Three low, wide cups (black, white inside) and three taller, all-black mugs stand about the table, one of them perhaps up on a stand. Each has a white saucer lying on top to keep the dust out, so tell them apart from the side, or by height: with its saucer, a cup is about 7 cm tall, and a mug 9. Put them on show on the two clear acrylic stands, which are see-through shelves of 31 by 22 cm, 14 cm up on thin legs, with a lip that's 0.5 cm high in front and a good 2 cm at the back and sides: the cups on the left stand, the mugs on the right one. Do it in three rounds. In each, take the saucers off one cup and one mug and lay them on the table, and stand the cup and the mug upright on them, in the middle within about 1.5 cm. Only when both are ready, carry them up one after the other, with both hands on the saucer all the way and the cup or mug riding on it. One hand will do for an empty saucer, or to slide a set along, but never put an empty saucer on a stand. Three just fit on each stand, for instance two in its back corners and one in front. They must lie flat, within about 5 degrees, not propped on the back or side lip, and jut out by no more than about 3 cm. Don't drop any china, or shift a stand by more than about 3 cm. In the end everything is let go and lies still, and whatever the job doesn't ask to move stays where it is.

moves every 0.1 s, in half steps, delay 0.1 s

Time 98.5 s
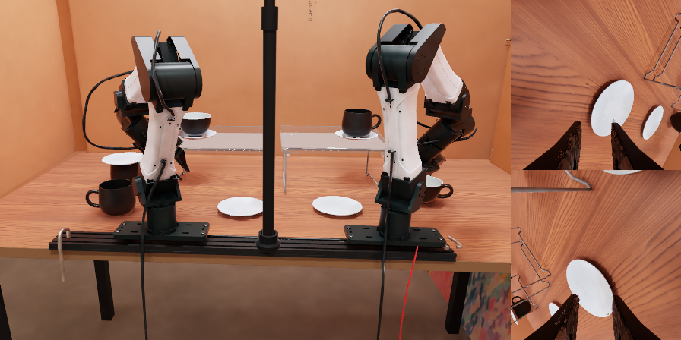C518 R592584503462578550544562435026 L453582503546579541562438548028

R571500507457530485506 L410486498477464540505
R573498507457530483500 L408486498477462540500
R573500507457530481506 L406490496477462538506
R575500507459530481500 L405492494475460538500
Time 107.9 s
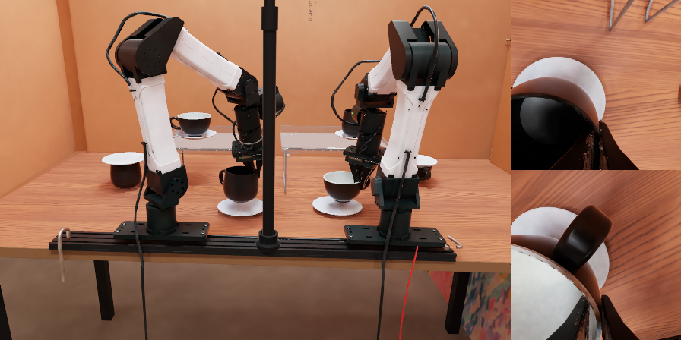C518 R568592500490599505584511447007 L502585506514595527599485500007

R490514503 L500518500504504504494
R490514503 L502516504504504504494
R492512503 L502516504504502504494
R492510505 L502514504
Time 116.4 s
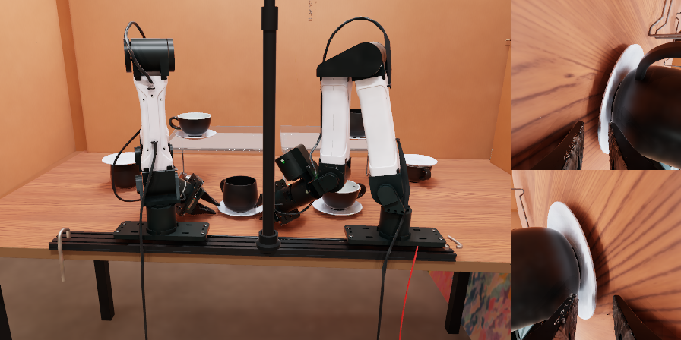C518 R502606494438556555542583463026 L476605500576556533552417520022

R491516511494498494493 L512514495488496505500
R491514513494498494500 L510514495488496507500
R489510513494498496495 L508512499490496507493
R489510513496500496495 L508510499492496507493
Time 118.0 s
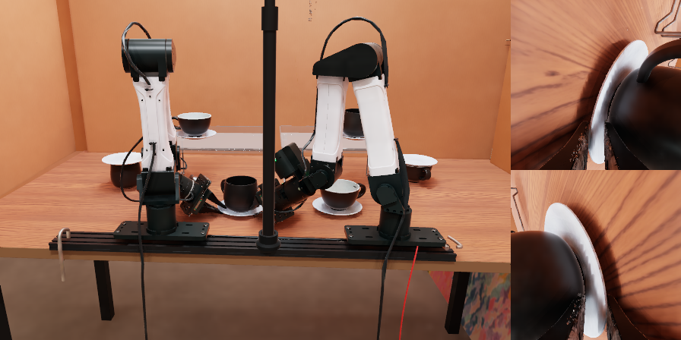C518 R499607496440559554544581461014 L480606500575558530553419525015

R504504498 L498504500
R504504498
R504504498
R504504498
R504504498
R504504498
R504504498
R504504498
R504504498
R504504498498498498486 L498502498500500500485
R504504498498498498486 L498502498500500500485
R502502498500500500492 L502500498500500498493
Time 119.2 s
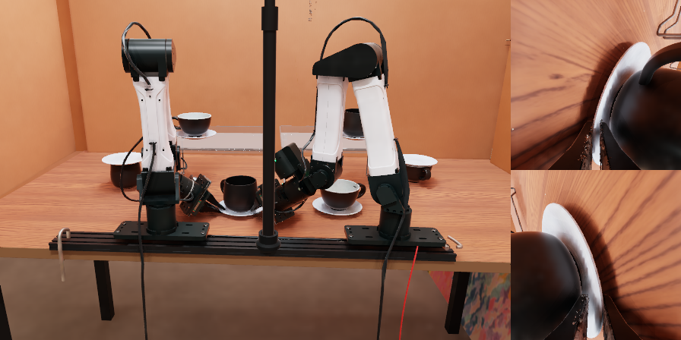C518 R499608496440559554544581461009 L479606501574559531554420525008

R502500498500500500492 L502500498500500498493
R502502498500500500492 L502500496500500498493
R506480498508500497492 L504476496508500497493
R510458497516500497492 L508454497516500495493
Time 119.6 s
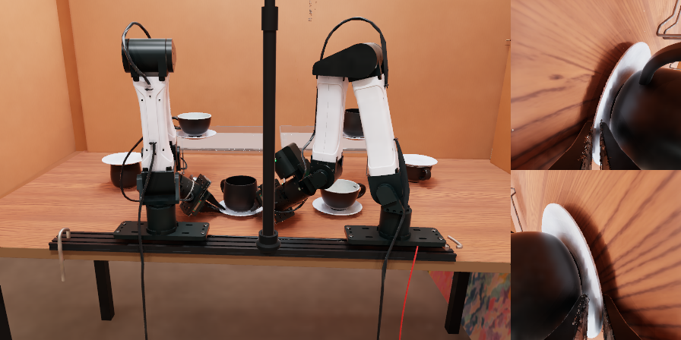C518 R499608496440559553544581460009 L479606501574559531554420526008

R520430501516500499492 L520430499516502495493
R535412508518504499492 L532414506518506495493
R541404509518504499492 L541404511518506495493
R545404511520504499492 L543402515518506497493
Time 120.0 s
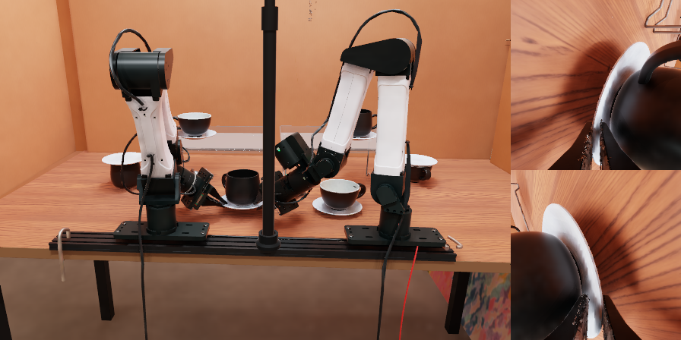C518 R502600493439561551546579460009 L482600497574560532553420527008

R547404515520504501492 L545400519516504497493
R547406515520504503492 L547398519516502497493
R549408515520502503492 L549402517514500499493
R549408517520502503492 L551402519514500499493
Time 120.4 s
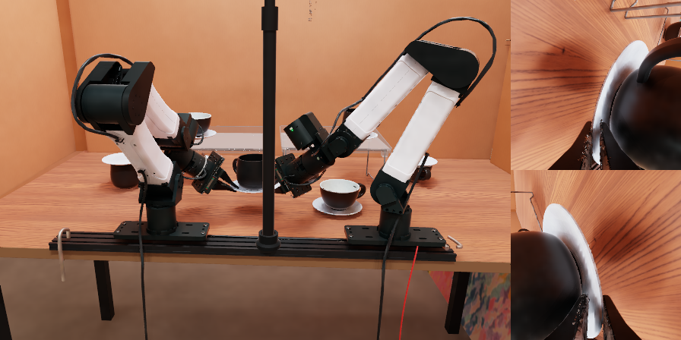C518 R510589492440562552546579459009 L490588496575559530553419525008

R550404521520500503492 L554402522514498499493
R550404525520500503492 L554402524514498497493
R552404528522500502492 L556406526514496497493
R554408530520500501492 L558406530514498497493
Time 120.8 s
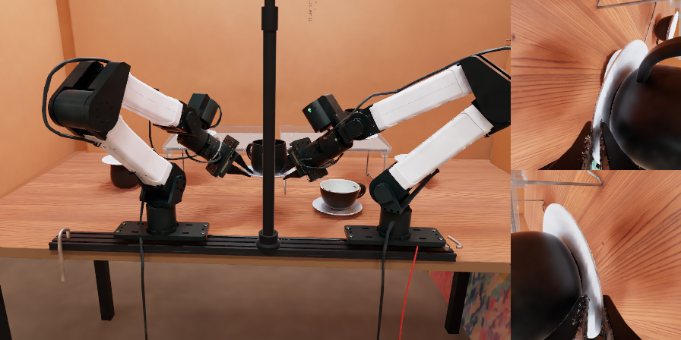C518 R519579492440561552545579459009 L499578496575559530554419524008

R557412536520500501492 L561408538516498497493
R559412544522500500492 L561408544516498497493
R558412550524500500492 L560416550516498499493
R556412554524500500492 L560416554516498497493
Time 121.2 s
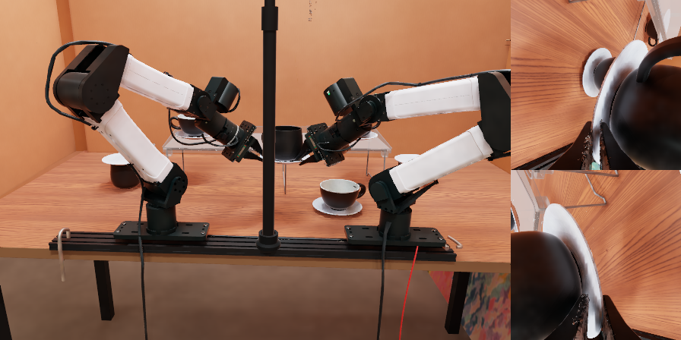C518 R528571495440561551544579457009 L509570499574560529555420525008

R556416560526500500492 L560422560516498497493
R555418566526498498492 L559426566516498495493
R553426571526496498492 L557432570516500495493
R549428573526496496493 L555436572516500495493
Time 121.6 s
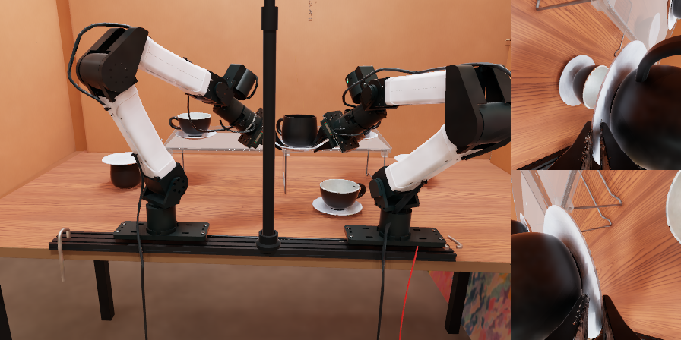C518 R538565503440561552542579456009 L518564507574561529555420525008

R547434575526494496493 L553442577516502497493
R546438579528496494493 L552446579516502495493
R544446583528496494493 L552450583516504495493
R540448587530494492493 L550454583516506493493
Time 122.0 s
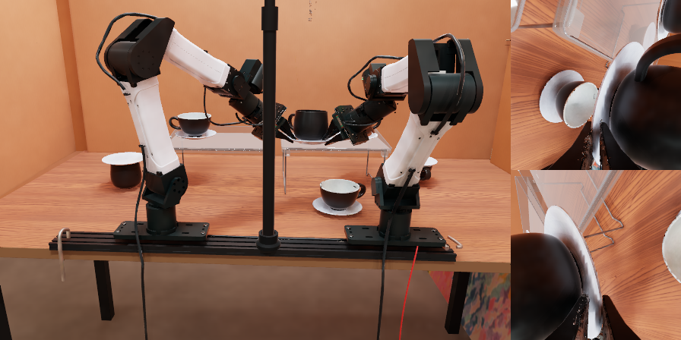C518 R546564514440561551540579453009 L527562518573562530556421526008

R536454590530494492493 L546460585518506493493
R534460590532494492493 L544466583518508493493
R532472588530494492493 L542476581516508493493
R530478588528494492493 L540482581516510493493
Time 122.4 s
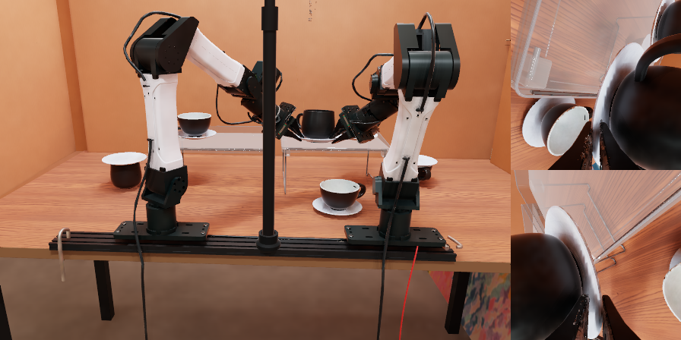C518 R553566526440561552539579453008 L533565530572562531556422526008

R521486573527494490493 L533490568516510493493
R516488561527494490493 L526494556515510491493
R507488542527494490493 L519494537516510493493
R502496528524494492493 L514502523514510493493
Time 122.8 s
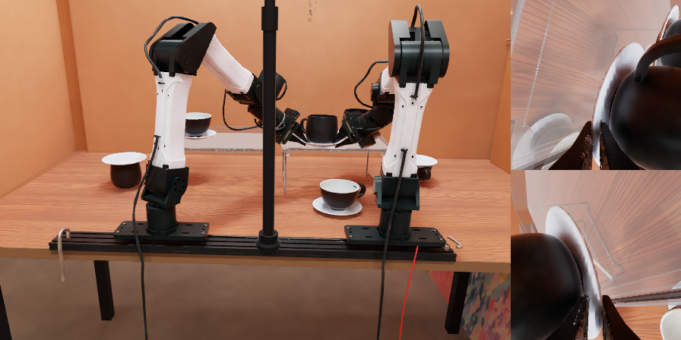C518 R557571535441560554540580455008 L537570539573561532555420525008

R499504516520494493493 L509508511510510495493
R498514506514496495493 L508518501506510498493
R496512500502496496493 L504516496496510500493
R496510496490496499493 L503514492486510503493
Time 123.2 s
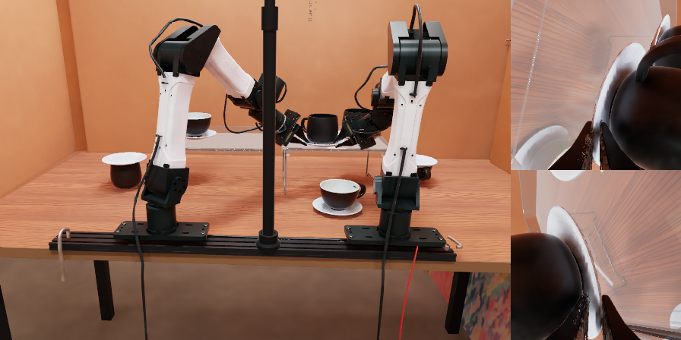C518 R558572538441556558540583461008 L538571542574557535553418522008

R496508498492496497493 L503512492486510503493
R496506500496496496493 L504512494490510501493
R496508498500496494506 L504516494492510501506
R496508498500496494500 L504516494492510501500
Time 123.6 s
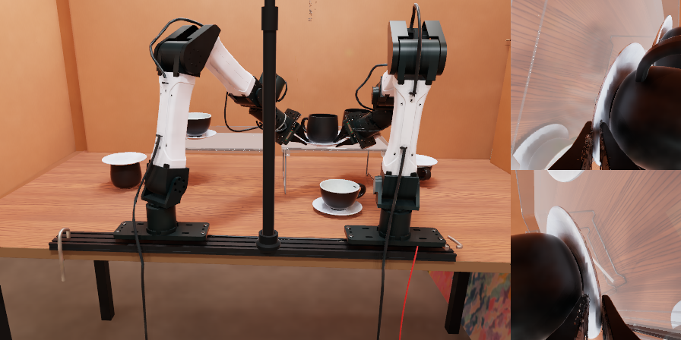C518 R558571538440557556539582458008 L538570542573559534554419524008

R496508498500496494500 L504516494492510501500
R496508498500496494500 L504514494494510500500
R496508498 L504514494496508500500
R496506498 L497508490496506502514
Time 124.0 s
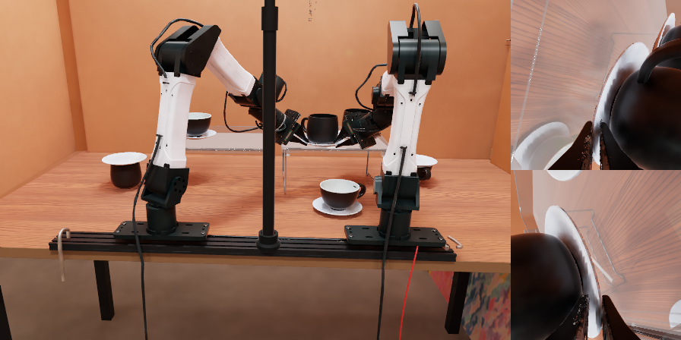C518 R558572538440558555540582459008 L538571542574559531554419524008

R496504498 L491504489498506502500
R492504501500504498500 L473486484498504502505
R488504505498510498500 L452474475
R484506507496522500500 L442448472
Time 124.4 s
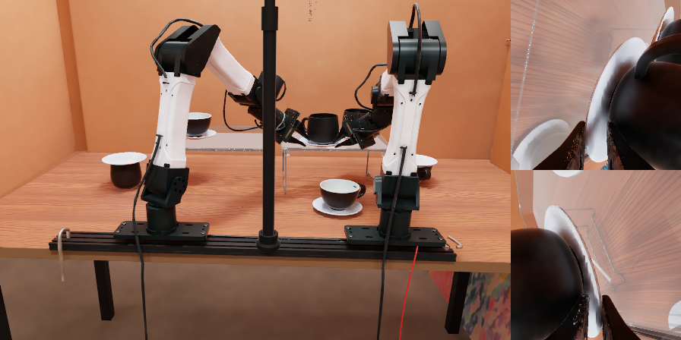C518 R557571538439558555542582460008 L537570541575560528555420523019

R487508511496534500500 L442426474
R493508511494542500500 L450408477508500493500
R493510515492550501500 L473412486511502487500
R494510522492558501500 L491424491513502485500
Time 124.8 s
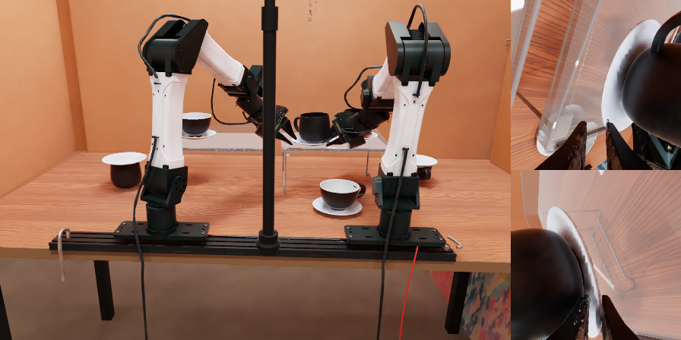C518 R551571540444557560540582459008 L527567538570566526560425529018

R494512526492566503500 L499442492511502487500
R498512528492570503500 L501448492509502489500
R504512536492564505500 L501448492509502489500
R509512545492558505500 L501448492511502489500
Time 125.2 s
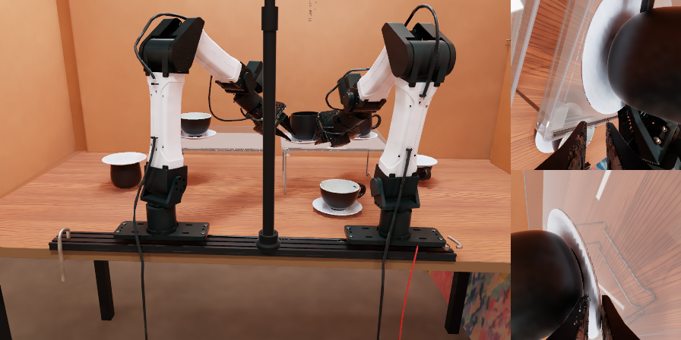C518 R543571544458558570531581451008 L526565538571565526559424528018

R512510553494544504500 L502452494509502489500
R512506553496532504500 L500468496505502492500
R511506545498522504500 L500488498
R508506536498518504500
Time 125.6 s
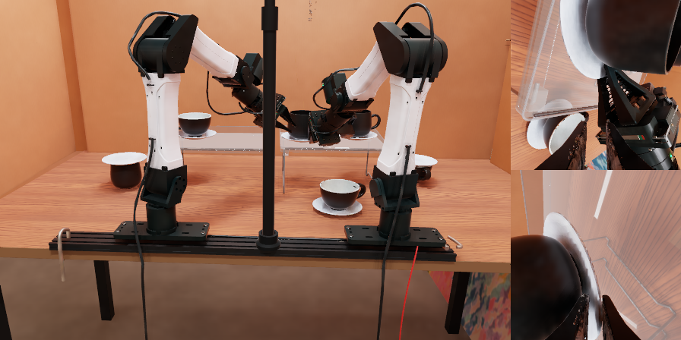C518 R541572551470559575524581446008 L527559537574561528556421524018

R508506530496514504500
R506506526496512506500
R504506522496510506500
R501506520496508506500
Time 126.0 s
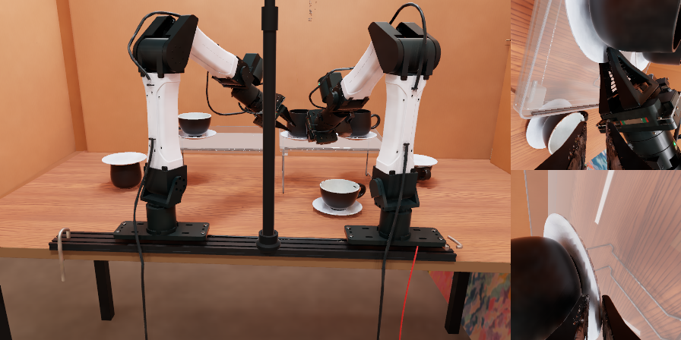C518 R541572555473559576523580445008 L527559537575560528555420524018

R499506520496508506500
R499506518496506506500
R499506512496506506500
R501506508497504508500
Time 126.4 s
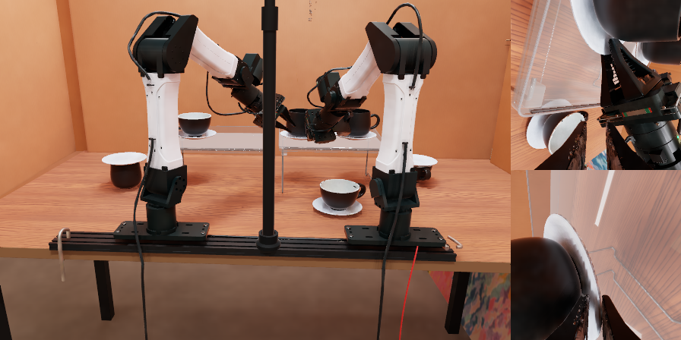C518 R541572558474559576522580445008 L527559537575560528555420524018

R500506504497504508500
R500506504497504508500
R500506504497504508500
R500506504497504508500
R500506504497504508500
R500506504496504506500
R500506504496504506500
R500506502496504506500
R502506502498504506500
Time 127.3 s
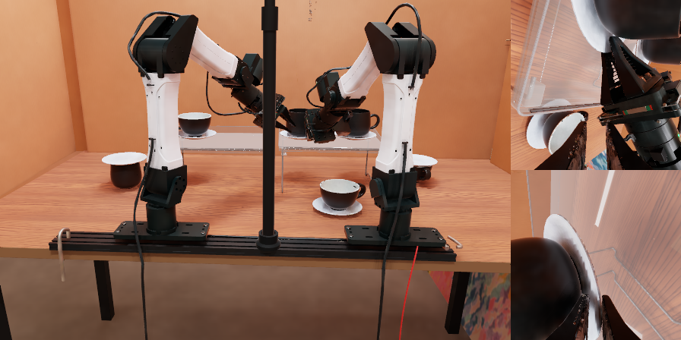C518 R541572558475559576522580445008 L527559537575560528555420524018

R502506502498502506500
R502506500496502506500
R502506500
R502506500
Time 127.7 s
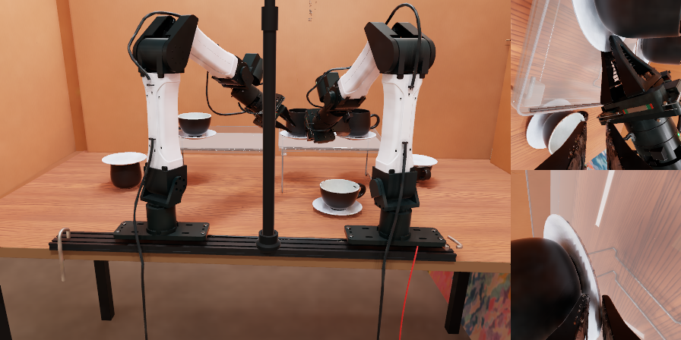C518 R541572559475559576521581444008 L527559537575560528555420524018

R503502492498502504514 L501506484502496502500
R507496485498502502505 L502514468504492504500
R515476463498500502505 L503518458505490508500
R520456442 L507520453503488510500
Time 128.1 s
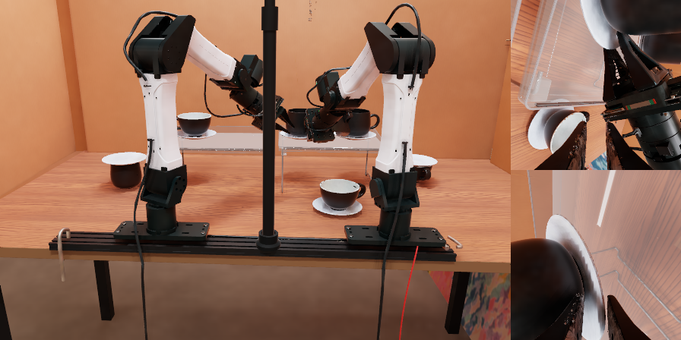C518 R541572558474559576519581444016 L526560534574560530555420524018

R519454451 L506516472503490508500
R519438455508498503500 L502516476503488508500
R521416456512498505500 L502518476503488508500
R521406456514496505500 L504518472503490508500
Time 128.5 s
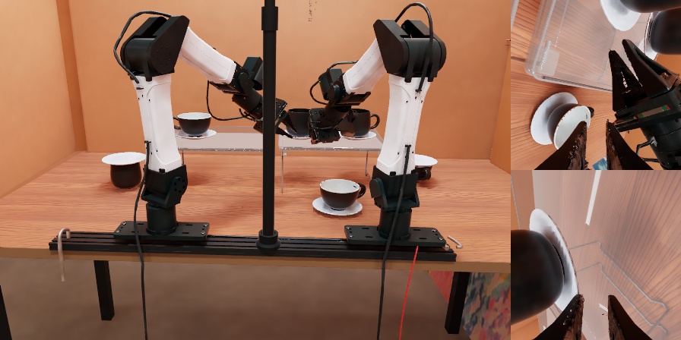C518 R543571549475566571521575437017 L527561528572561534556421525018

R525400456521490507500 L506520470504490506500
R532412448521484507500 L506526466504488506500
R538426435520478505500 L505532460503486508500
R535438429520472505500 L505534462503486508500
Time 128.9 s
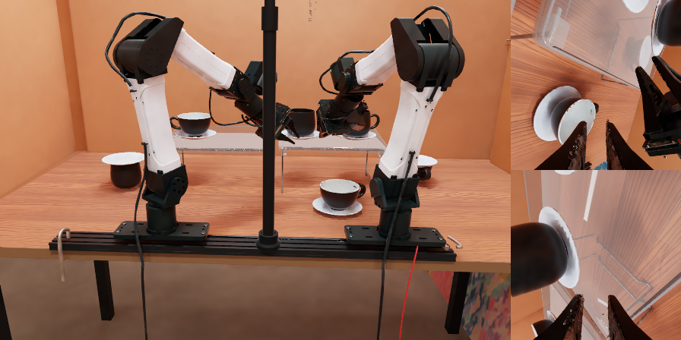C518 R548564540472566570521575437017 L528564521570561537556421524018

R533454430518468503500 L506536466502486506500
R531466430520466503500 L504538468502486506500
R529478432520464503500 L504540468500486506500
R530488434522464502500 L502540468500486506500
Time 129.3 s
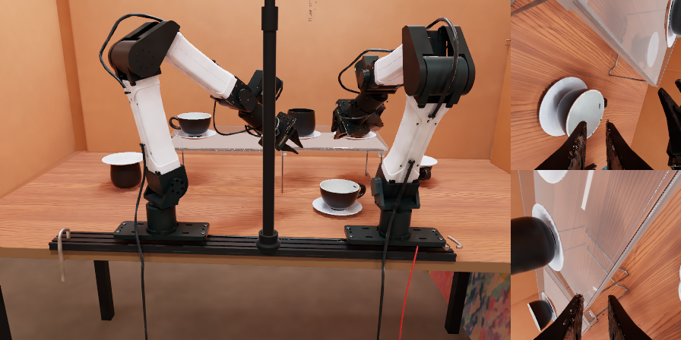C518 R556563528464566566525574438017 L530569514568562540556422526018

R526494438524464502500 L504542470500488504504
R524500440524462500500 L504544472500488504500
R522504444526462500505 L504546472500490504500
R525506450530464498505 L502550472500490506500
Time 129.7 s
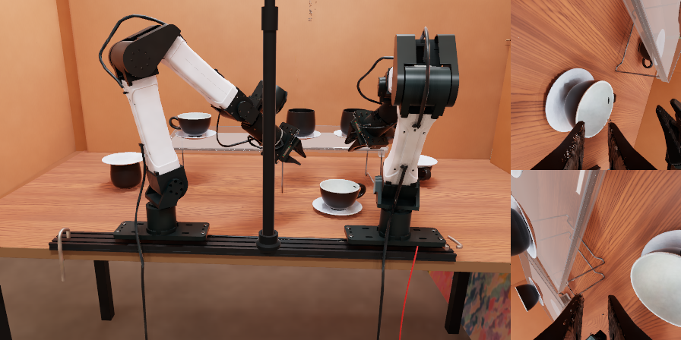C518 R563569517455567559529574439019 L531574508567561543555421527021

R523510454532464498500 L502558474498490506500
R525514456532466496500 L502564474496492506500
R525522460532466494500 L502570474497492508500
R528524464536468492500 L502572474495492508500
